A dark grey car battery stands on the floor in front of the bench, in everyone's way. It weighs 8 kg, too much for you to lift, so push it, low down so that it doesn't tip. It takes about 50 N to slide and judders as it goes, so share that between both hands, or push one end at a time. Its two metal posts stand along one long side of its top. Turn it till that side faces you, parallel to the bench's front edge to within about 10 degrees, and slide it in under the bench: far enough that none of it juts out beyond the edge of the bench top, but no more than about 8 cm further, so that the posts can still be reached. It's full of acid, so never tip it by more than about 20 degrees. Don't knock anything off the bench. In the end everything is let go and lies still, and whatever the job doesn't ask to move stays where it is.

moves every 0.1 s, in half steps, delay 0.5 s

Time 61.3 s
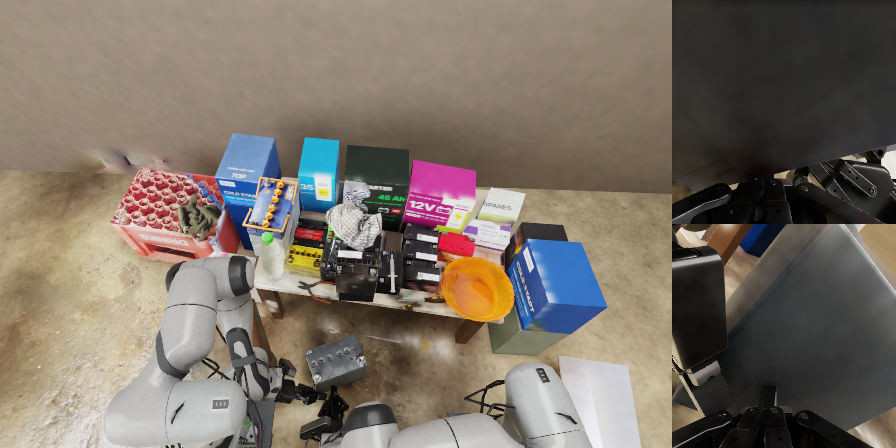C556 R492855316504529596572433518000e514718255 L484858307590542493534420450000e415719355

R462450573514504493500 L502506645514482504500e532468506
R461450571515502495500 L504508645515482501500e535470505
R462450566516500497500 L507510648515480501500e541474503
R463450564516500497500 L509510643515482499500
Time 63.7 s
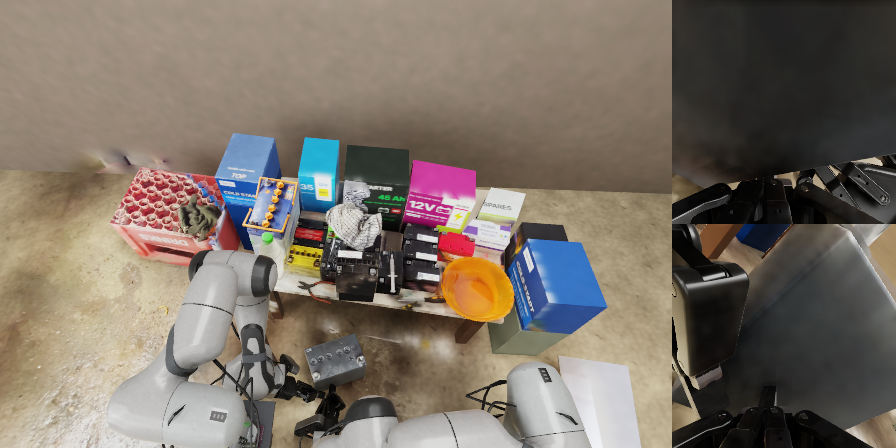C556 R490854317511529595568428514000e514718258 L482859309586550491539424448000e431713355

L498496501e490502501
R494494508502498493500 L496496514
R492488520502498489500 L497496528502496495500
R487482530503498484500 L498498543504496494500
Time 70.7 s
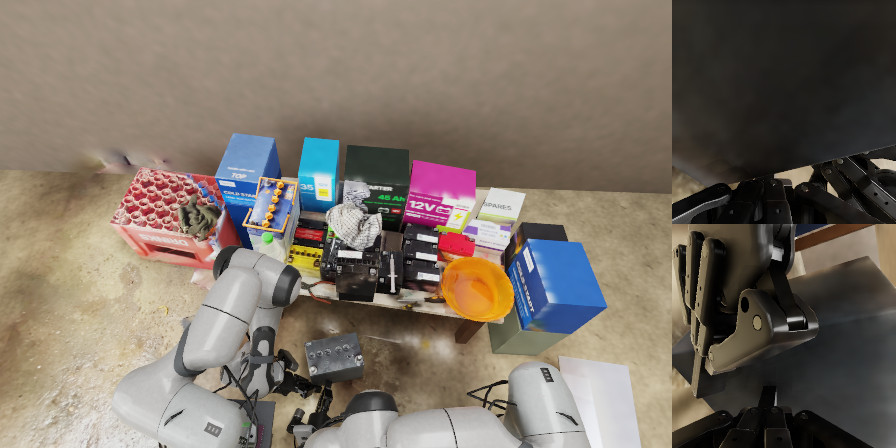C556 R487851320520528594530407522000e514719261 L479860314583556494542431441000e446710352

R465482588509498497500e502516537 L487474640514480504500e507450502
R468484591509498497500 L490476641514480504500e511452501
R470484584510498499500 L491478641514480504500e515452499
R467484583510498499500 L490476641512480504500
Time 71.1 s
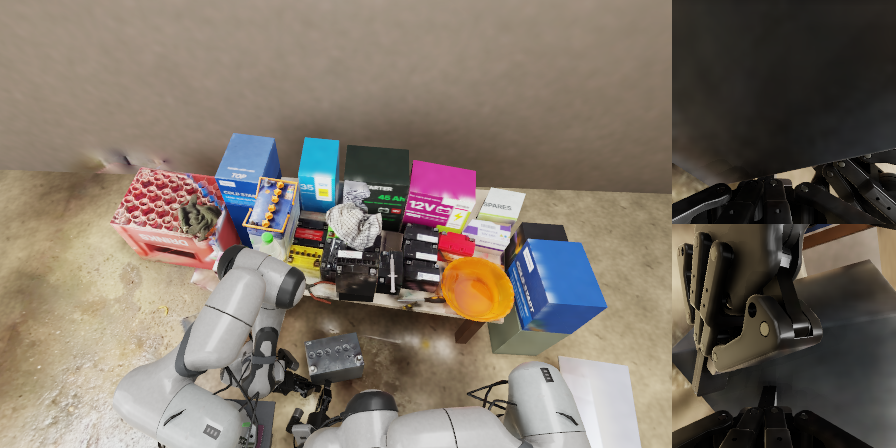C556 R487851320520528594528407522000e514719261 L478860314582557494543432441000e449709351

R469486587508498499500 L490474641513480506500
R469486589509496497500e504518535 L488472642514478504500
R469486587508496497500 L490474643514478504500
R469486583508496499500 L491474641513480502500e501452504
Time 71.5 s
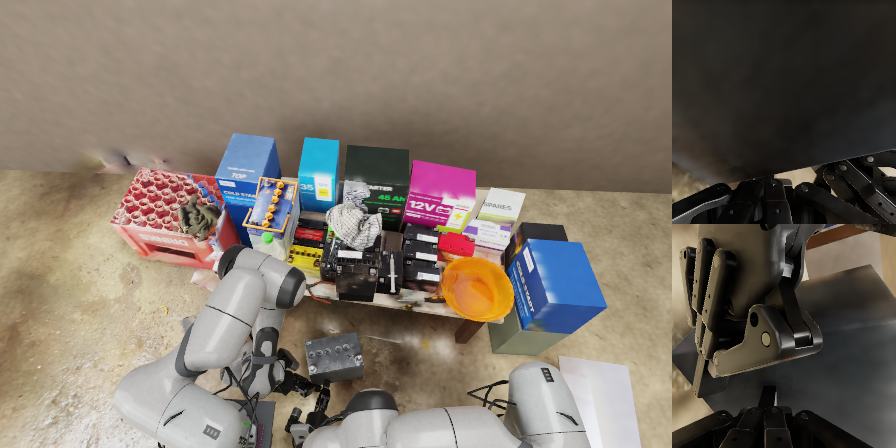C556 R486851320521529594527406523000e514719262 L478860315581558495544432441000e450709350

R471488588508496499500e505518534 L491472641514480504500e503450503
R473488586508498499500 L494474642514480504500
R471488580508498499500 L496476641515480501500
R471488580508498499500 L496474641515480501500
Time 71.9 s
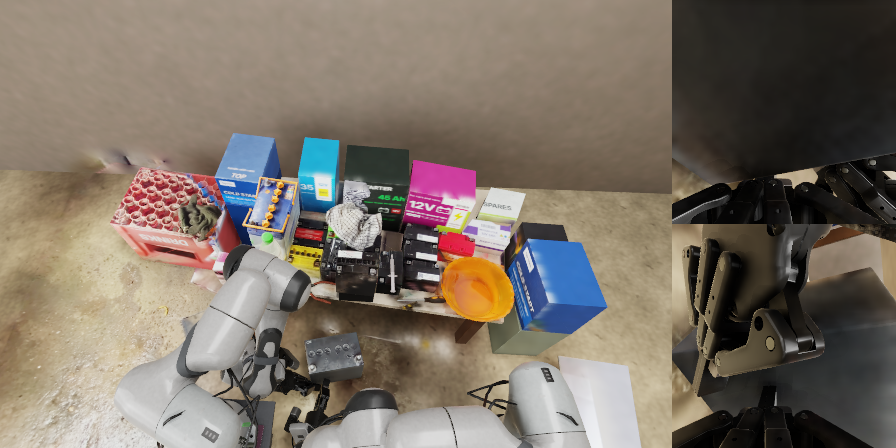C556 R485851321521529594526406523000e514719262 L478860315580559495546433442000e453708349

R473490586508496497500e505520534 L494472642516478503500
R472490584508498497500 L494472642515478501500
R471490582508498499500e505518532 L496474641515480501500
R472490579508498499500 L498474640515480501500e503456501
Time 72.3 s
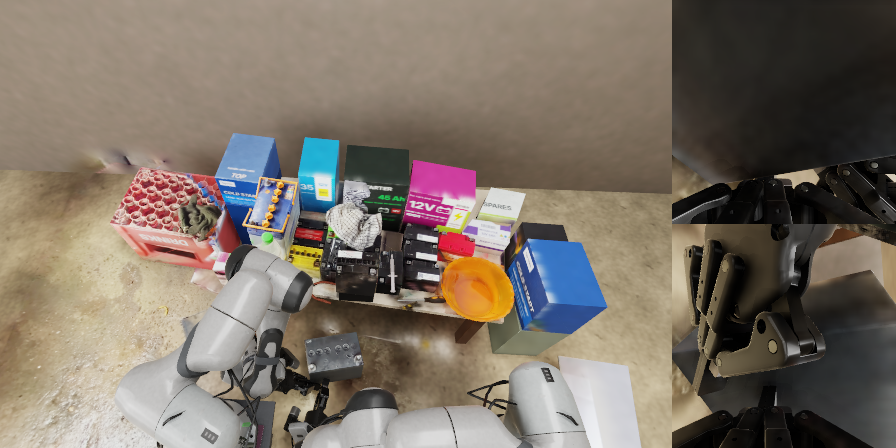C556 R485851321521529594525406523000e514719262 L477860316580560495547434442000e454707349

R473490575509498501500 L502478641515480501500e504458501
R472492579508496499500 L500476642513480502500
R473492581508496499500e505520532 L501478644513480502500e506456500
R474492579508498499500 L504478640513480502500e508458499
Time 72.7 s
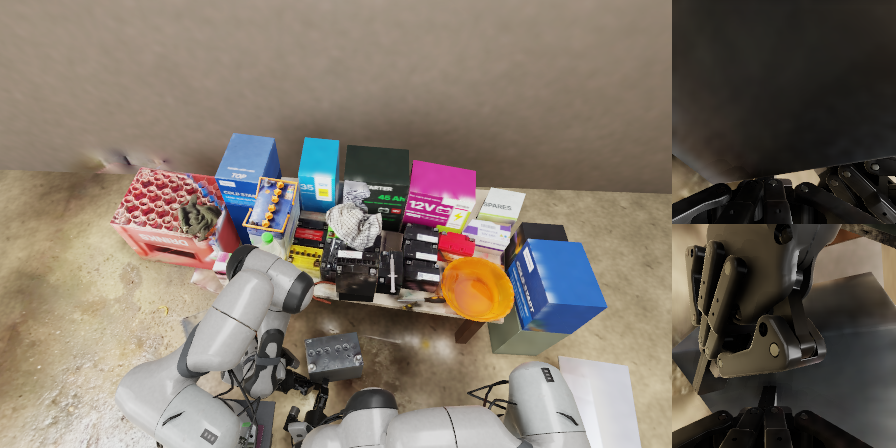C556 R485850321521529593524406523000e514719262 L477860316579561496548434442000e455707348

R473490575509498501500 L507480642515482501500
R471490569509498501500 L507480642515482501500
R470488565509498501500 L507480642515482499500
R470486561509498501500 L509480641515480499500
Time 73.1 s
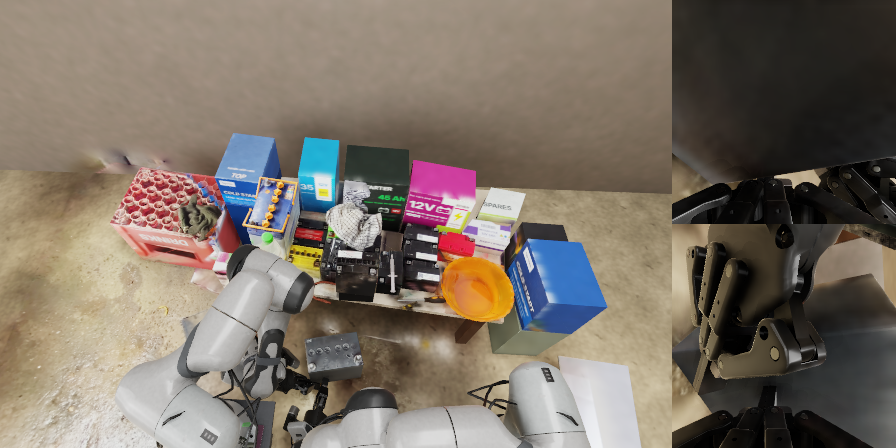C556 R484850321521529593523406524000e514719262 L477860316579561497548434442000e455707348

R469486557509498501500 L509482641516480499500
R468486555509498501500 L509482643516480499500
R468484553509498501500 L511482642516480499500
R466484550509498501500 L511482642516480499500
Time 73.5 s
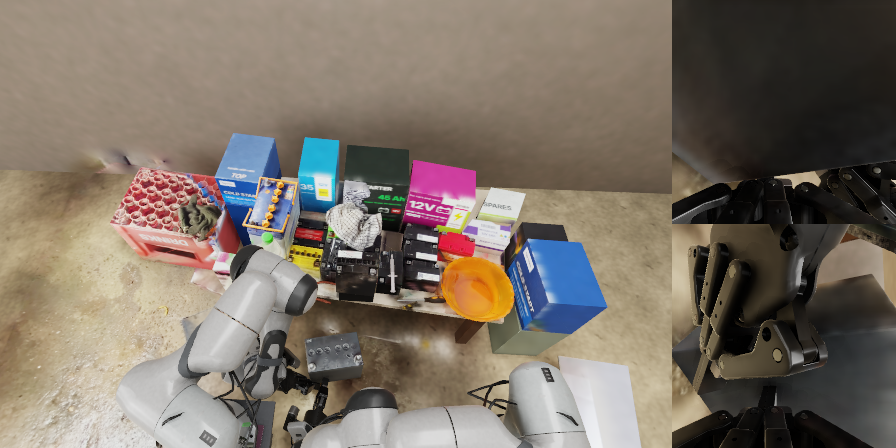C556 R484850321521529593523406524000e514719262 L477860316578562496549435442000e457706347

R468484549509498501500 L511482642516480499500
R468482547509498501500 L511484642516482499500
R467482545509496501500 L511484642516482499500e501468502
R500500500500500500500 L500500500500500500500
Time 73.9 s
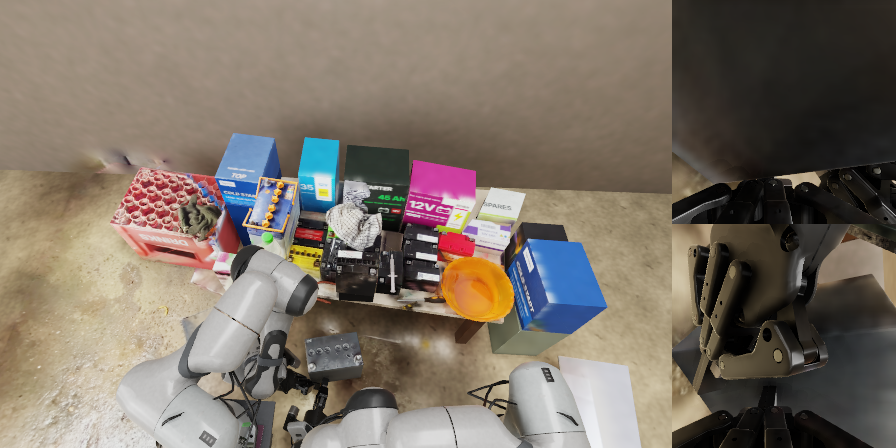C556 R484850321521529593523406524000e514719262 L477860316578562496549435442000e457706347

hold
L508506497
L506504498
L504504499
R501498504 Le491500505
R501498504 Le487500506
R503496503
R503496501
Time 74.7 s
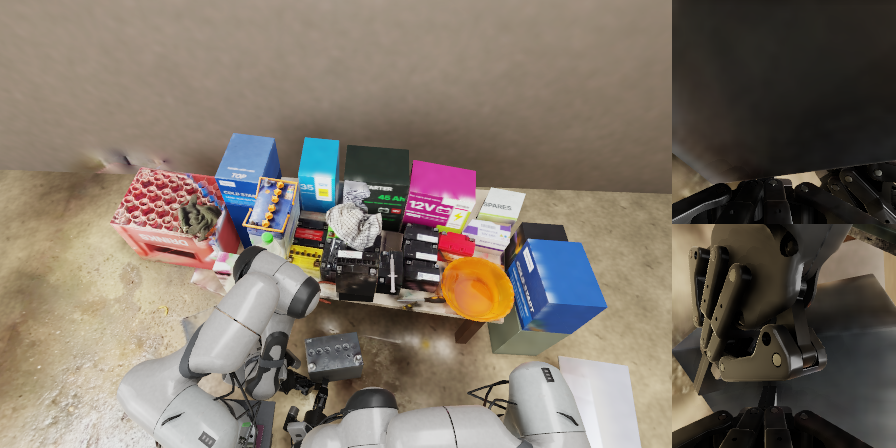C556 R484850321521529593523406524000e514719263 L478861316578563497550435442000e459707346

R503496501
hold
hold
hold
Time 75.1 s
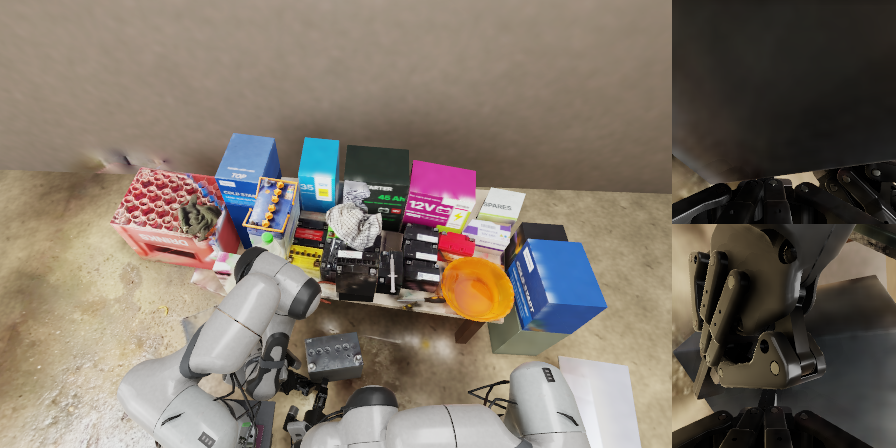C556 R484851321521530593523406525000e514719263 L478861316578563497550435442000e459707346

hold
hold
hold
hold
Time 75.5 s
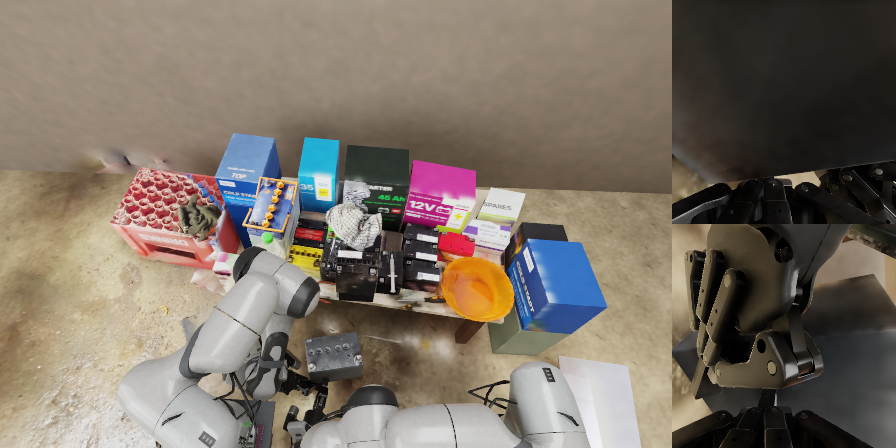C556 R485850321521529593523406524000e514719264 L478861316578562497550435443000e458707346

hold
R504502492501494496500 L499492498495510498500
R507508489499490490500 L501492497490520495500
R509518490498486488500 L499488498488524496500
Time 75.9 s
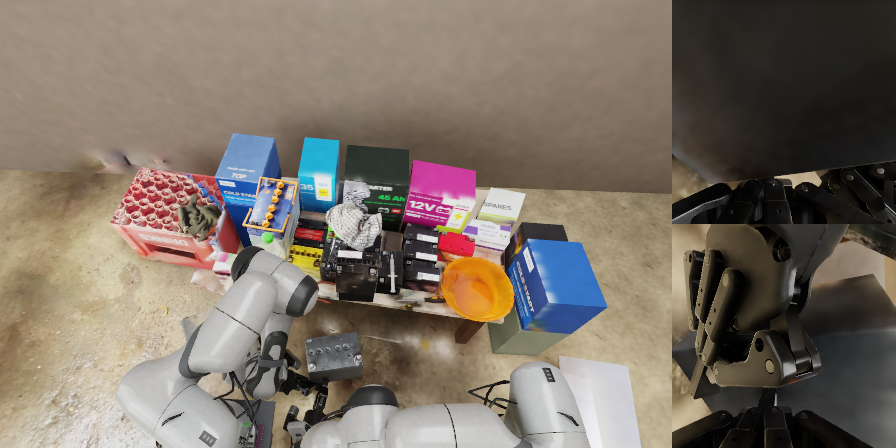C556 R485850321521529593523406524000e514719264 L478861316578562496549435443000e457707347

R511528490495484487500 L496488501488522496500
R510536499494486487500 L498488507491514499500
R507542508492488490500 L499488511496506499500
R500532523494494494500 L501486527498496501500
R492522537496496495500 L504486543502492499500
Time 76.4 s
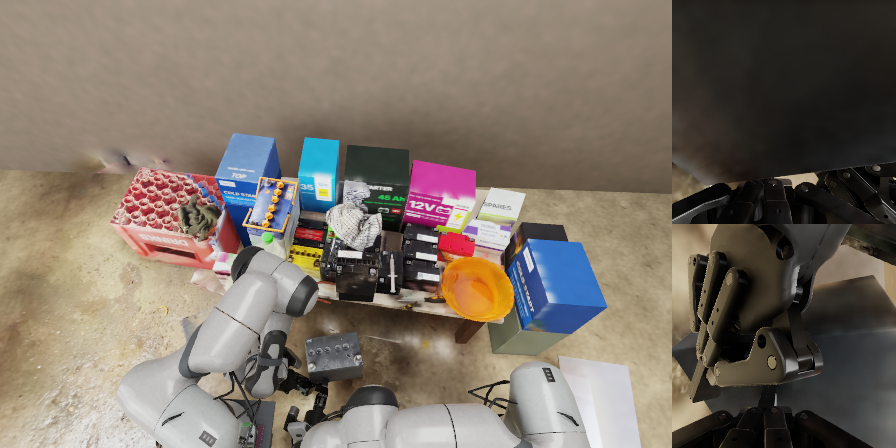C556 R485851321520529594521405524000e514719264 L478861315579561490545433441000e457707347

R487512547497500497500 L506484559504488499500
R482506559499500498500e503512516 L507482574506484500500
R481502574501502497500e503514522 L506482591508480499500
R478496590 L507480606510476499500e483468512
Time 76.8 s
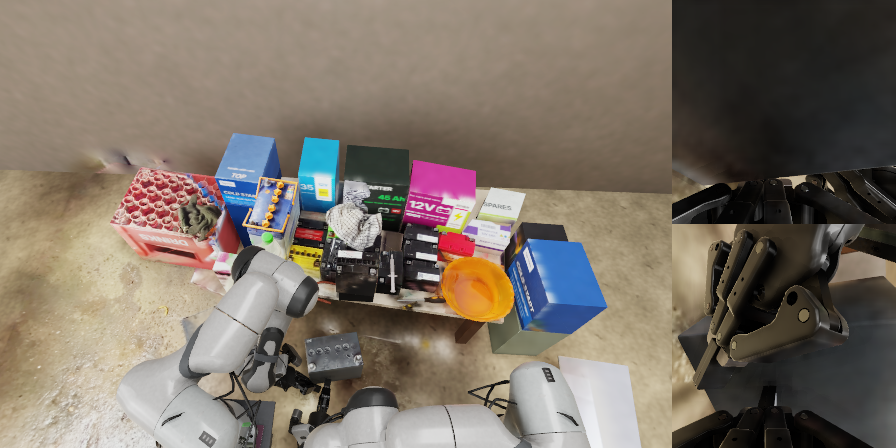C556 R487853321517527595516404525000e514720263 L478861314579559483539431439000e458707347

R477490603506502498500 L508478622512472498500
R474484615508502497500 L507476637514470497500
R472484615508502497500 L508476639516470499500
R475486619508504497500 L509476637516472499500
R481492621506504498500 L515474628515476499500
R484494620506502498500 L518472621514478497500e490460508
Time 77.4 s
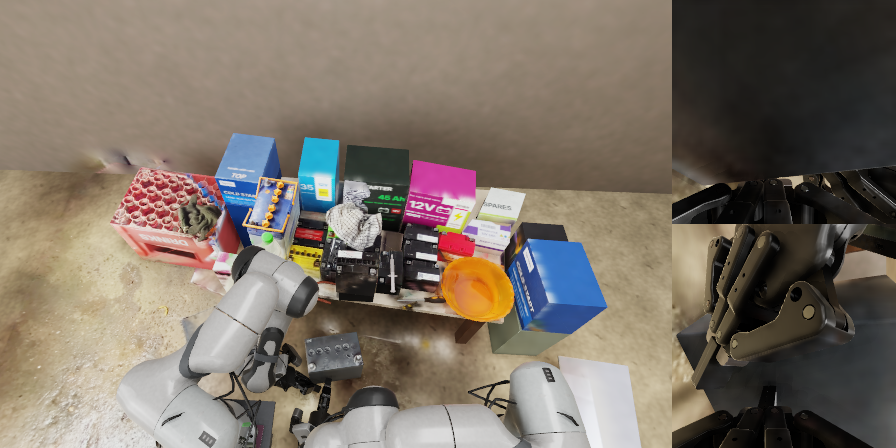C556 R487853322517527595516404525000e514720263 L478861314579559483539431439000e457707347

R482494620506502498500 L517472623515476499500
R483494622506502498500e507520544 L520470618514478497500
R482496625 L521472622515476499500
R482496627e508522548 L523472621516476499500
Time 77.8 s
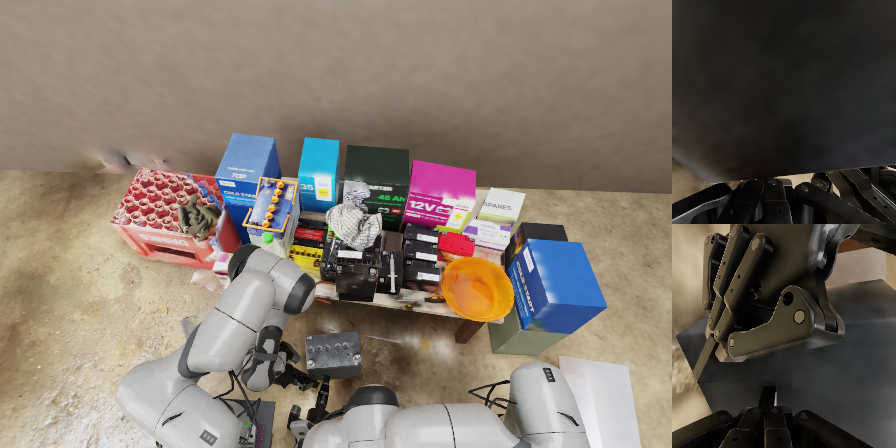C556 R486852324518527594517405524000e514720264 L476861318578561487543432441000e456706348

R482500631504504499500 L524474625516476499500
R500500500500500500500 L500500500500500500500
R500500500
R500498500 L499498498
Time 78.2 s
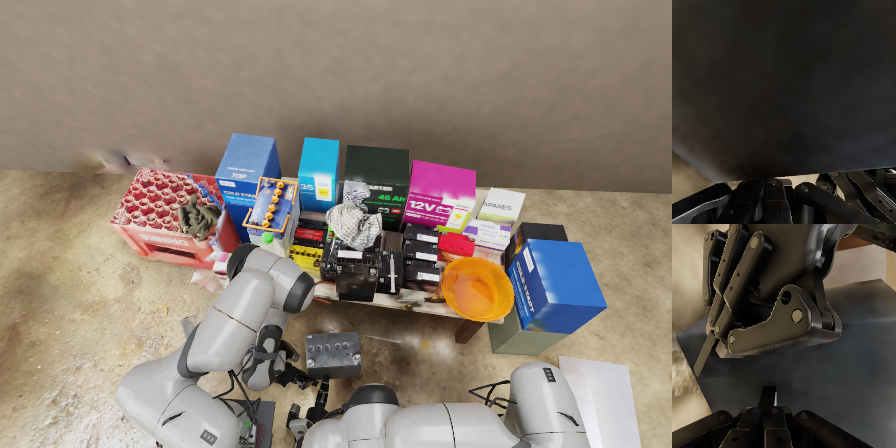C556 R485852324519528594518405524000e514720265 L476861319578562489545433441000e455706348

R500498500
R497500516 L500490519502496499500
R495502535499502498500 L502484542503490501500
R494504555 L506482559505486502500
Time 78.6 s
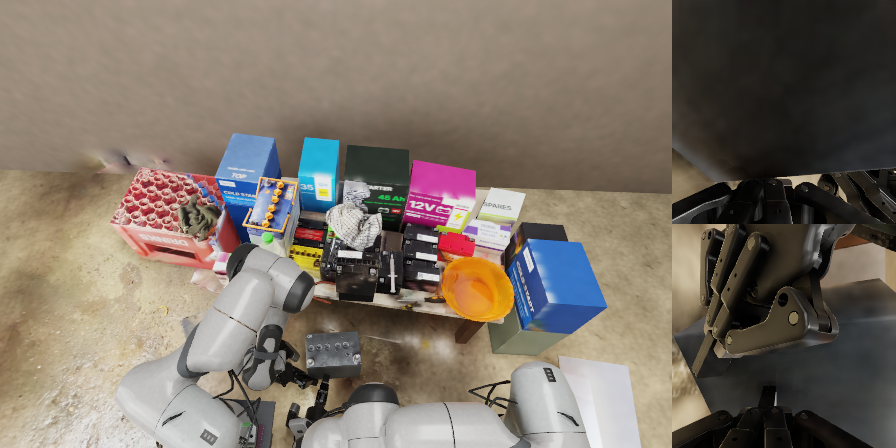C556 R485852325520527594518405524000e514720265 L475861320577563490546434441000e455706348

R491504571 L510478577507484502500
R488506582500504500500 L512476589509480501500
R486506589 L514472603511478501500
R483504593 L517472610513476500500
R481504593 L520472618513476500500
R481504593 L518470621515476499500
R481506598e507518538 L519470622515476499500
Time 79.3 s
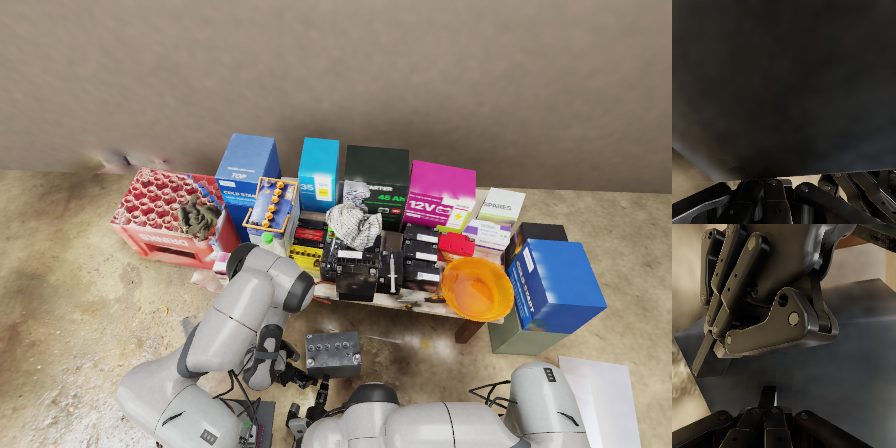C556 R485852325520528594518405524000e514720265 L475861320577563489546434441000e455705348

R481508604500502500500e508520542 L520470626515474499500
R480510608 L521470628515474499500
R479514622498502501500e509524550 L522470632516476499500
R483520622 L524470636516476499500
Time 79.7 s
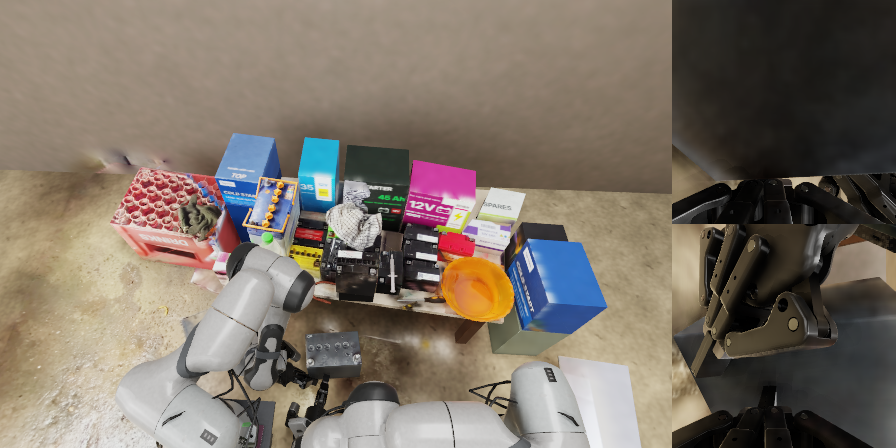C556 R485852325521528594519405524000e514720266 L475861320576565490548435441000e455704348

R500500500500500500500 L500500500500500500500
R500500500
R499498498
hold
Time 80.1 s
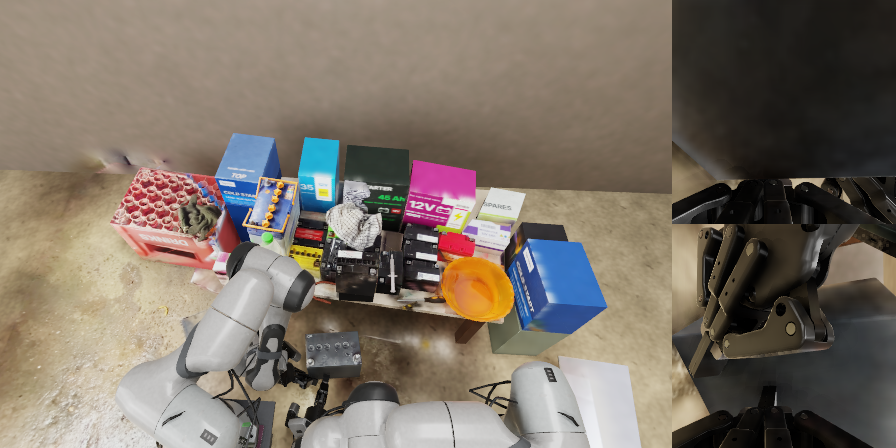C556 R485851325521527594519405523000e514720266 L475862320575566492550436442000e455704348

hold
hold
R498492511499500498500 L501490521502496499500
R496486531499500496500 L502484544503490497500
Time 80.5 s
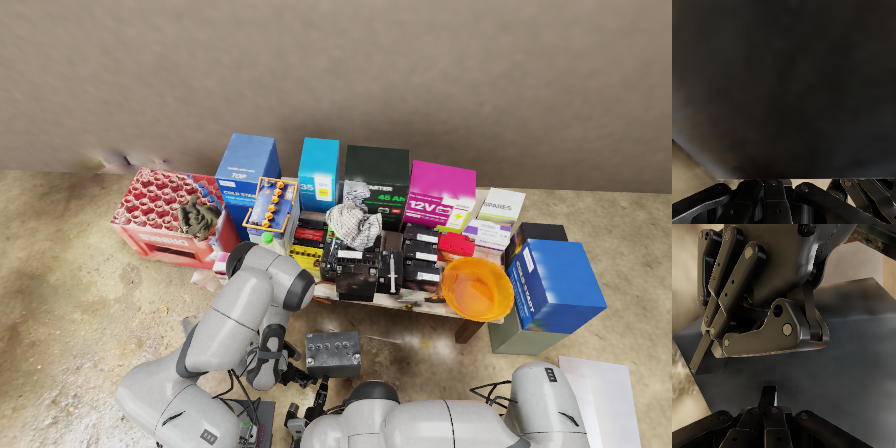C556 R485850324522527594519405523000e514720266 L475862321574566492551436442000e455703348

R497482547500500494500 L505478564505488496500
R498480560500500494500 L507472582509486495500
R498478568502500493500 L508466597511482494500
R498474579502500493500 L508462609513480494500
R495472582502500493500 L509460618513480494500
R496468586502500493500 L509458624514478493500
R496470586502500493500 L511458623514478493500
R497472584504498492500 L512460621515480495500
